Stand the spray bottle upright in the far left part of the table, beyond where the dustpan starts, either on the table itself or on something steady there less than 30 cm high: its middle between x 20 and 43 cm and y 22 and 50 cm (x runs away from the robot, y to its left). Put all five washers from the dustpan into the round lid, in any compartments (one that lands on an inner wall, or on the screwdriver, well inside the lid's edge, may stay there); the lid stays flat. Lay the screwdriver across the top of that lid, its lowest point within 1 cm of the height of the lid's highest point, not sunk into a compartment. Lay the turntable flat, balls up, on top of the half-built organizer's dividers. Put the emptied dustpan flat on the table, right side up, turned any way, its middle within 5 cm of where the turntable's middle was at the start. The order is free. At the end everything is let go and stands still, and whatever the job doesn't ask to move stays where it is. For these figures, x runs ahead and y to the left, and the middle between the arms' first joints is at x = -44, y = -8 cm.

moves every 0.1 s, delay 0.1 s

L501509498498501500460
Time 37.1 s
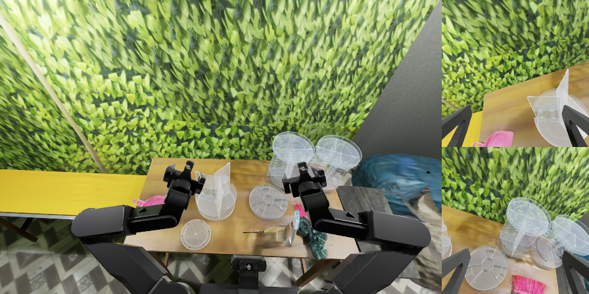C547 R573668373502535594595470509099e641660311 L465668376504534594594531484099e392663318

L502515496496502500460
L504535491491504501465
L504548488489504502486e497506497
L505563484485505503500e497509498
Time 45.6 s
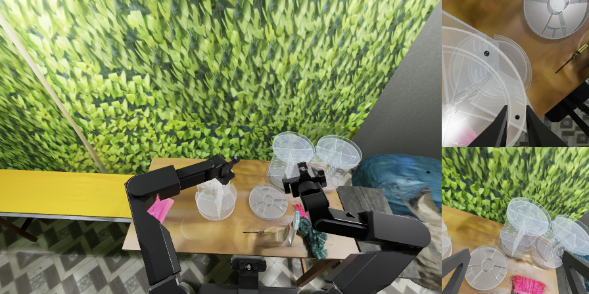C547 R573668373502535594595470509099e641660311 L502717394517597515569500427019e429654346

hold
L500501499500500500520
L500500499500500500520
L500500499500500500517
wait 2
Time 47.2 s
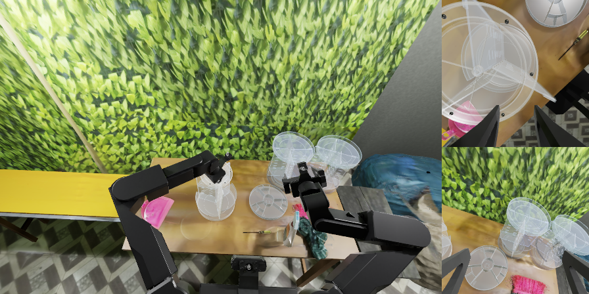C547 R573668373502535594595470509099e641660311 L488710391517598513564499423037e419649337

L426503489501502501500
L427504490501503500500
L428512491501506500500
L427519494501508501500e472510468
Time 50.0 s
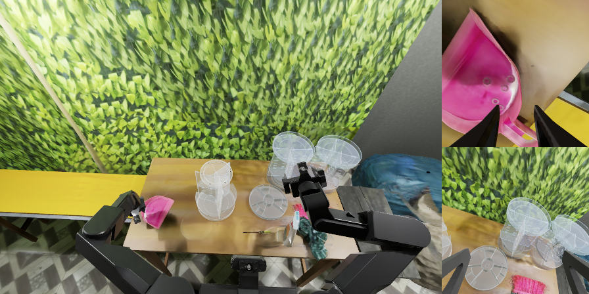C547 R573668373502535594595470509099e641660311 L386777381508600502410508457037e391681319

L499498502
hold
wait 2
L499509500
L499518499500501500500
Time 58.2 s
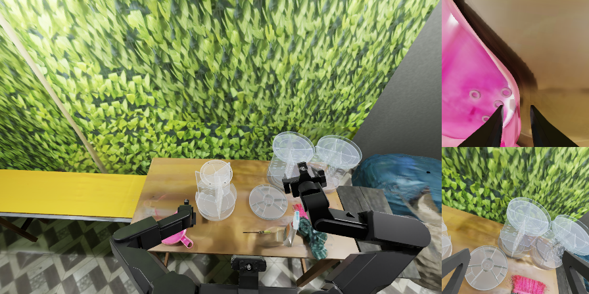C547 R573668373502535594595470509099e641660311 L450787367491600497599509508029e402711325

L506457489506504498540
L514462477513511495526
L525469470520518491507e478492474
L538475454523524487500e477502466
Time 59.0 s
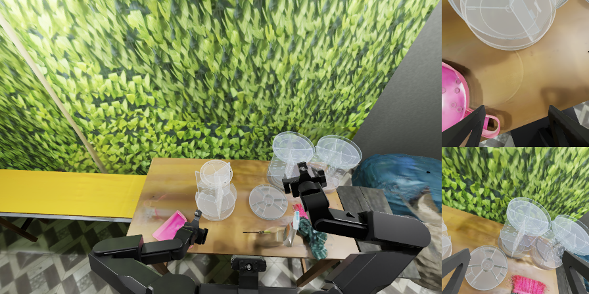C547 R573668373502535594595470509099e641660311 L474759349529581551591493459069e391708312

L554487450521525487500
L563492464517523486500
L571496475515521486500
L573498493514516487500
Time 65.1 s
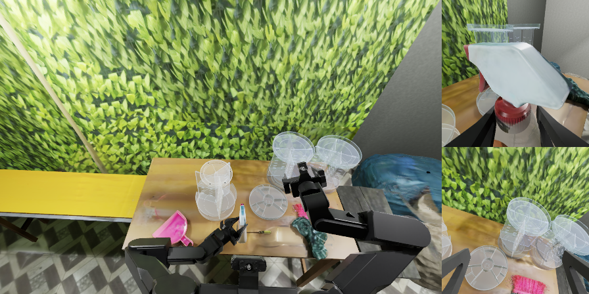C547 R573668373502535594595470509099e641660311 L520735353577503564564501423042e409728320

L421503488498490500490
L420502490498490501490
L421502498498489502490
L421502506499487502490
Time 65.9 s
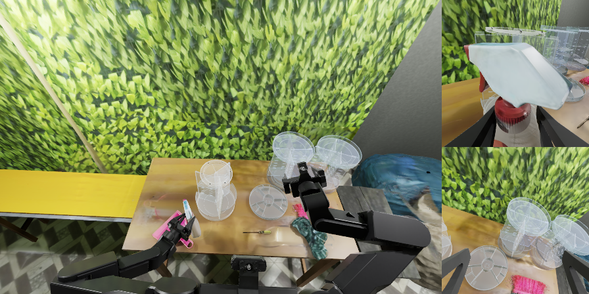C547 R573668373502535594595470509099e641660311 L462734360552503585585497448042e378694289

L442501559502481503490
L446499566502481502490
L461501570502483500490
L468504571501483500490
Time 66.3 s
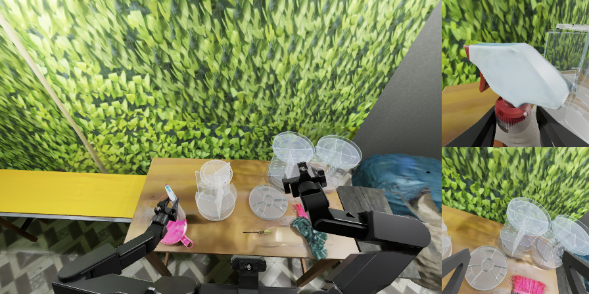C547 R573668373502535594595470509099e641660311 L437736386525505597597500475042e379695292

L477505573501484500490
L483505574501485500490
L490506575502487500490
L493507575501487501490
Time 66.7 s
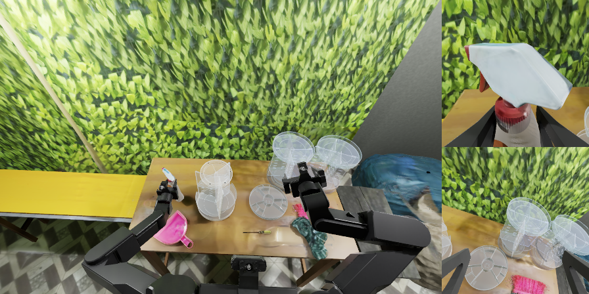C547 R573668373502535594595470509099e641660311 L431738411507506600600500493042e387706306

L492509567500487501490e541512553
L493510559500489501490
L492517540499492502490
L492522525499494502490
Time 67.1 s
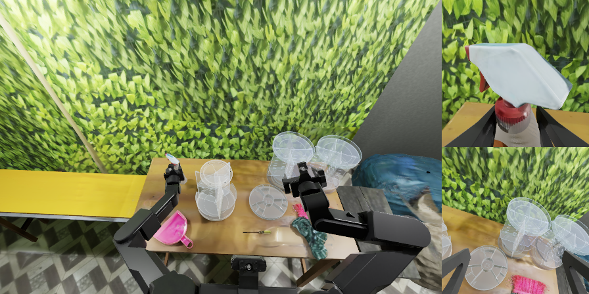C547 R573668373502535594595470509099e641660311 L431739440490503599600499510042e404712327

L494527511498497501490
L496527505
L499527501
L501530499
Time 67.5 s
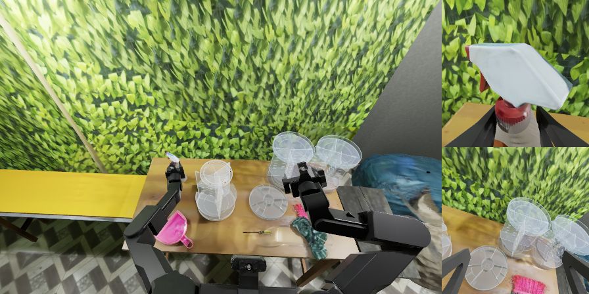C547 R573668373502535594595470509099e641660311 L429744446487502599599500513042e411715332

L502525497
L502521495497499501490
L501514496
L504512496
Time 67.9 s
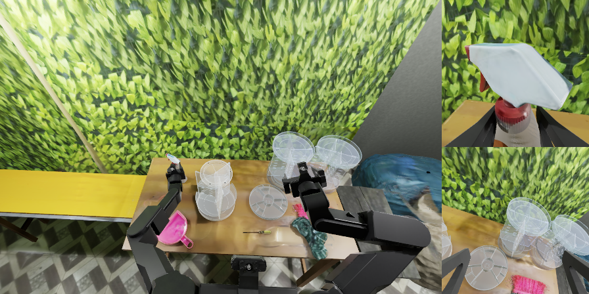C547 R573668373502535594595470509099e641660311 L429748447486502599599500514042e413716333

L504513496
L504513497
L504511497
L502507498
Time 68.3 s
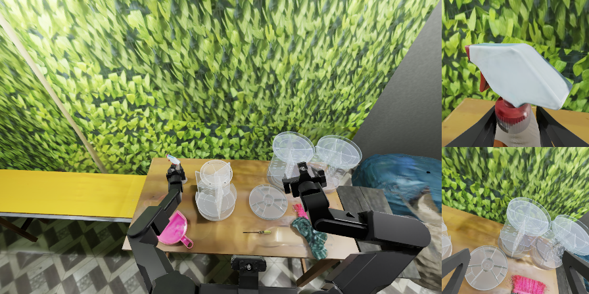C547 R573668373502535594595470509099e641660311 L429749446486502599599500514042e413717333

L500502499
hold
hold
R497508498500497501470 L500501500500500500528
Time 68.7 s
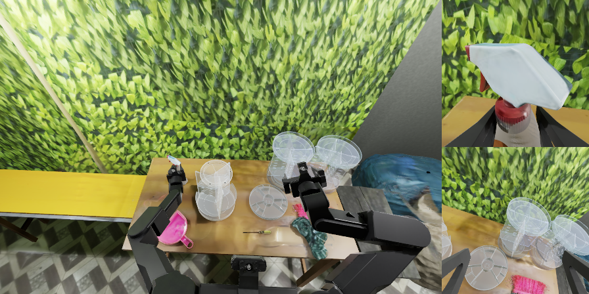C547 R573668373502535594595470509099e641661311 L430751446486503599599500514042e413717333

R494516495500495503470 L500501500500500500528
R488538489497490505484 L500501500499500500525
R482549483497485507500e513538492 L500501500499500500506
R479562478497481508500e516550484
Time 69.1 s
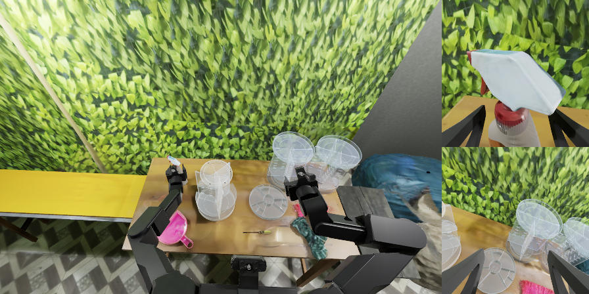C547 R569676372490534594595475519068e643668311 L430751446486504599599500514068e413717333

R477564475498479509500
R477570474495480509500 L502499489
R476566476496482509500 L504499478
R471564478495484507500 L507498461
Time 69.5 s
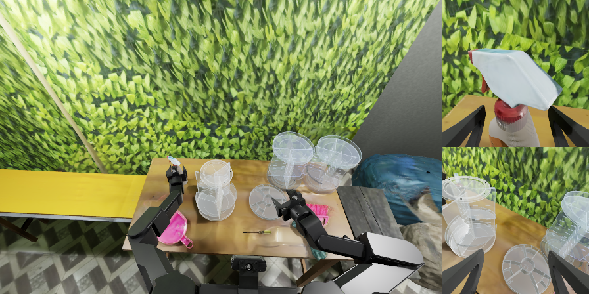C547 R557701364457529586587487548069e647688304 L431751444485504599599500515068e412717331

R468565481493487504500 L499495451500502500500
R461563485494489502500 L489484451497508499500
R453561485494489502500 L479474456495513499500
R447558484493491501500 L463462463495513500500
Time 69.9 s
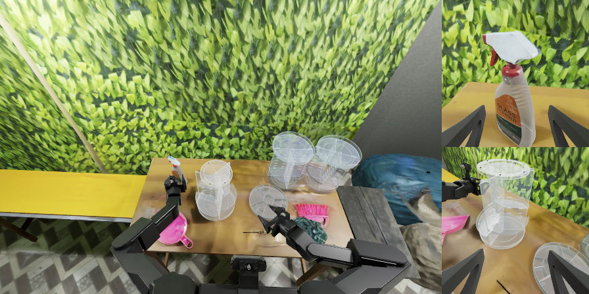C547 R542723357439529574576496564069e643702307 L431750426494509599600500506068e399715319

R447555485494494498500 L457466467493513500500
R440550484494494497500 L468470478497510501500
R439548484494496496500e438550528 L474474487499505501500
R438545485495497496500e434547523 L488481497
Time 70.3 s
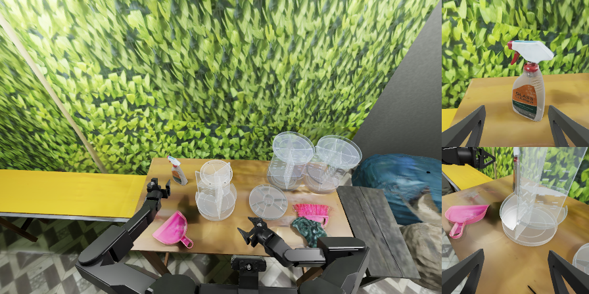C547 R519741352434534567571498571069e624721322 L417743414511519598599500489068e385701304

R438547484494497496500 L493485502
R438545485496497495500 L495487502
R439544486496498495500 L495487502
R438545485496498495500 L495487502
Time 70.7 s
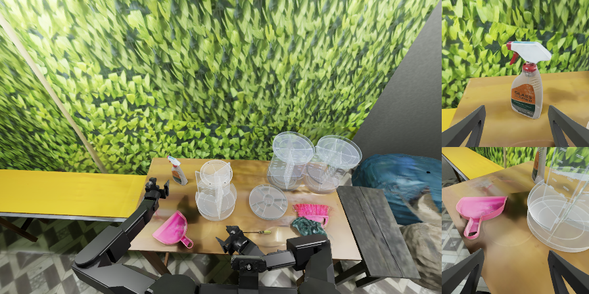C547 R494756346432540562567500574069e598736330 L417742413513520597599500487068e383699303

R439545487497498495500 L495487502
R444543488497498494500 L495489501
R449541489497499494500 L496493501
R463532492497499495500 L499497500
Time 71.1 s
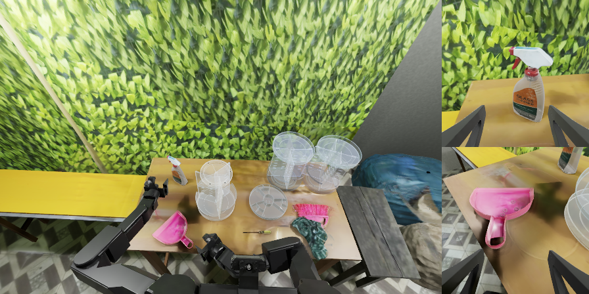C547 R472768342432545558565500576069e575744330 L416740414513519597599500487068e383698302

R475525494498500496500
R490515498
R498512499
R499506497
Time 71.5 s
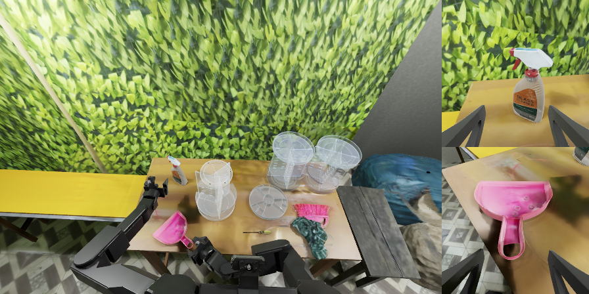C547 R461776341434549557565499576069e564747328 L416739414512518598599500487068e383698302

R499505497
R499505497
R499505497
R499504497
R499502498
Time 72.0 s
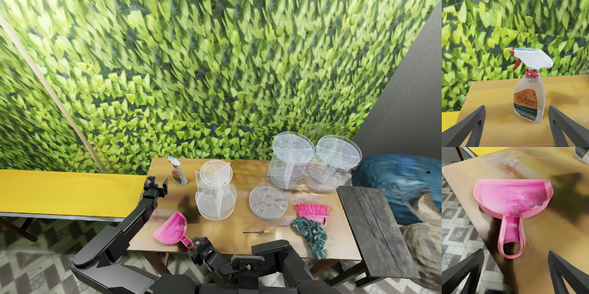C547 R461777340434550557565499576069e564747328 L415739414512518598599500487068e383698302

hold
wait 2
R493507503
R486514506500499500500
R484517511
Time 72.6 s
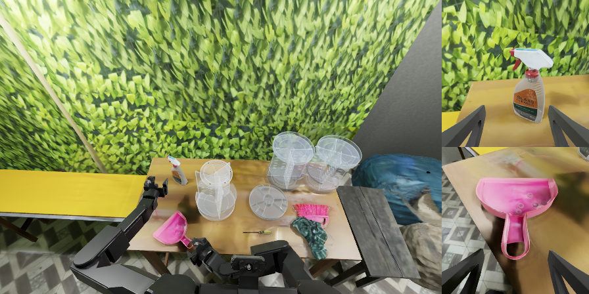C547 R459779340433550555563499578069e562748327 L415739414512518598599500487068e383698302

R486517516
R488513518
R490512517
R496507512
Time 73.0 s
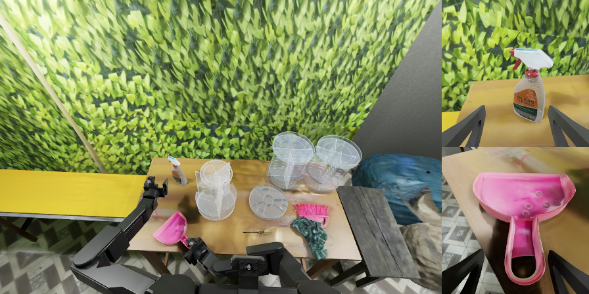C547 R452786343433550554562499578069e557749326 L415739414512518598599500487068e383698302

R500502508
R501498505
R501497504
R501497504
R501497504
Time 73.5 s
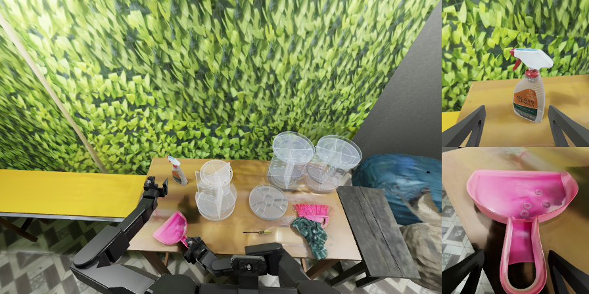C547 R452788344433550555563498578069e556749326 L415739414512518598599500487068e383698302

R501498503
R501499502
hold
hold
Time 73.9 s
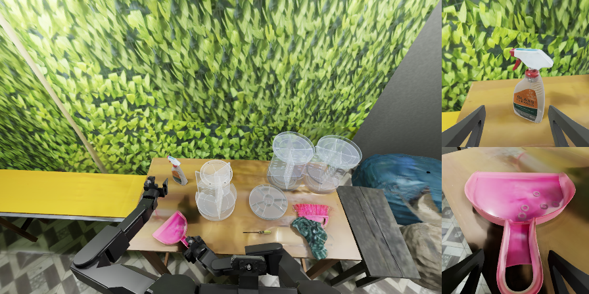C547 R452787345434550555564499577069e556749326 L415739414512518598599500487068e383698302

hold
R500499500500500500460
R500499500500500500460
R500499500500500501460
R500499500500500501463
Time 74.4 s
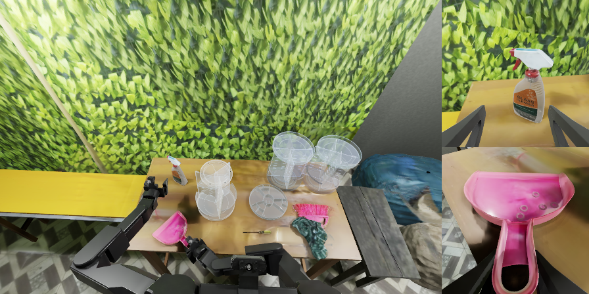C547 R452787345433550555564499577037e556749326 L415739414512518598599500487068e383698302

R500499500500500500464
R499500500500499500464
R500500500
hold
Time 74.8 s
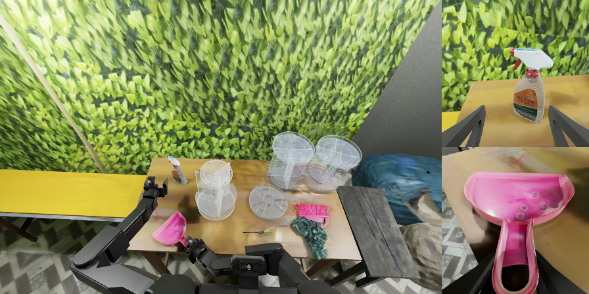C547 R451787345433550555563499578037e556749325 L415739414512518598599500487068e383698302

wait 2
R503492499
R506484497
R510476492
R513471492502496501490
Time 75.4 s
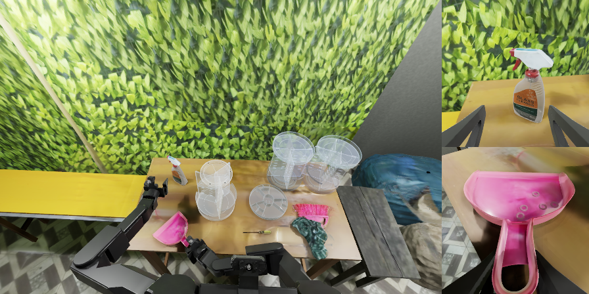C547 R454785344434552555565500576037e558748326 L415739414512518598599500487068e383698302

R522472485501490502490
R531474480502486502490
R545478478501484501490
R549477475501483500490
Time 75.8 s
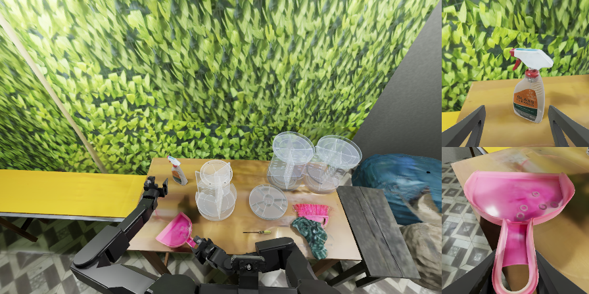C547 R462777341429551549557501582037e568745330 L415739414512518598599500487068e383698302

R554479478501486501490
R554481480500487501490
R559487484499491500490
R562487490501494501490
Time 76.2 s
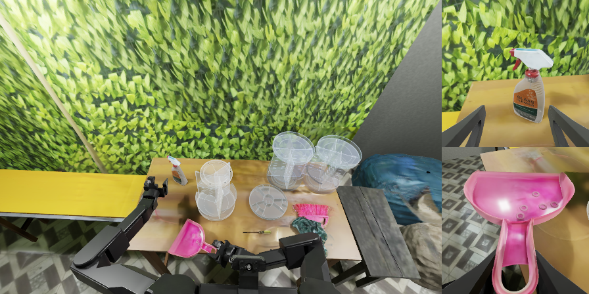C547 R483771333421551534540500592037e594736332 L415739414512518598599500487068e383698302

R563491491500496500490
R564495493
R563495495
R564496496
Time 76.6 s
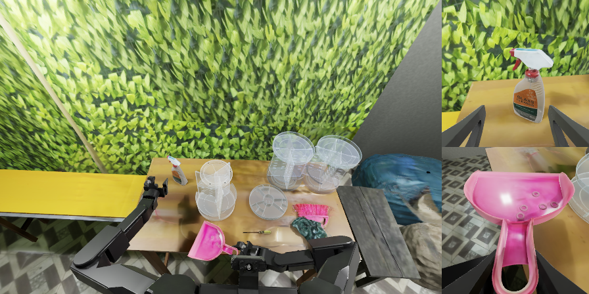C547 R511769330419549530535500594037e623722322 L415739414512518598599500487068e383698302

R564496498
R564496499
R564497499
R565500501
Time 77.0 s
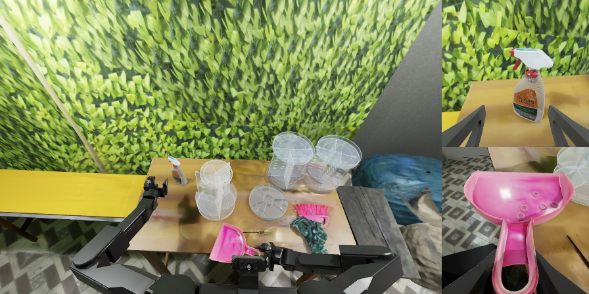C547 R536766327417548529533500594037e642705307 L415739414512518598599500487068e383698302

R567504507500502497490
R570506513501504496490
R569507520501506496490
R567508523501507496490
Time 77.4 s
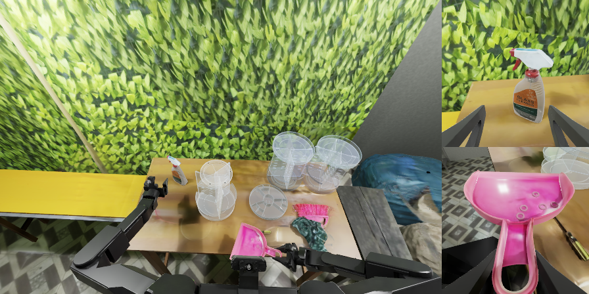C547 R561765327417548529534502594037e652690291 L415739414512518598599500487068e383698302

R560508530501509496490
R555507534501510495490
R547505540501510496490
R544503546501512497490
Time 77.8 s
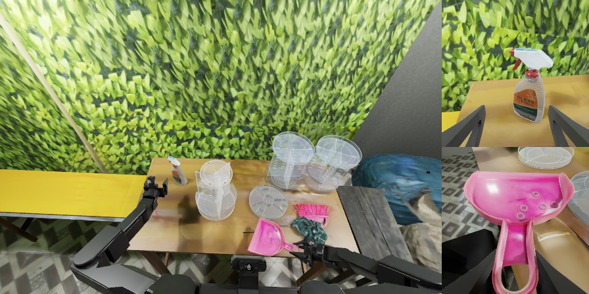C547 R582768335422551536543503590037e655684284 L415739414512518598599500487068e383698302

R540504549502513497490
R536505550502512497490
R530504549501511498490
R529503550501511498490
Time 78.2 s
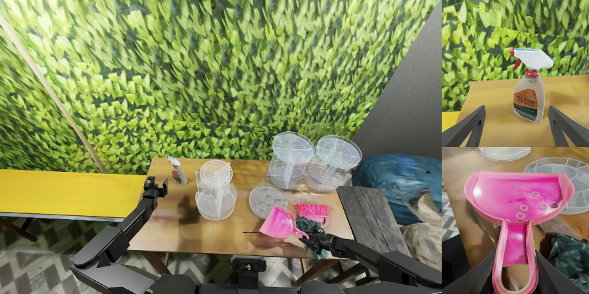C547 R597770351430553548558502581037e654684286 L415739414512518598599500487068e383698302

R524502539501508498490
R518502529502506498490
R509499516501503499490
R503499509
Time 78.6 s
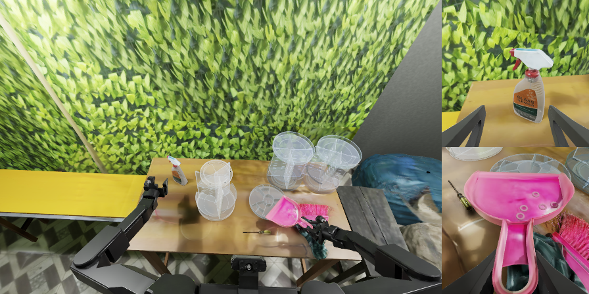C547 R605771363436554555566501575037e653686290 L415739414512518598599500487068e383698302

R501497507
R500497507
R500497506
R500497506
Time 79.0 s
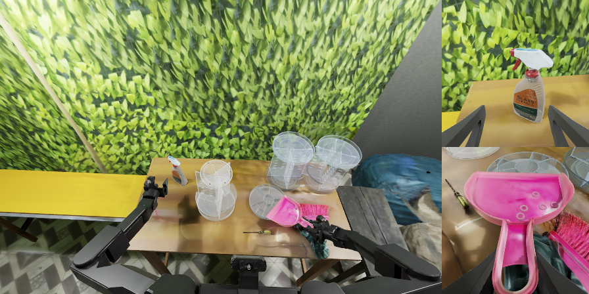C547 R606772363437554555566501575037e653686291 L415739414512518598599500487068e383698302

R500498505
R499499503
hold
hold
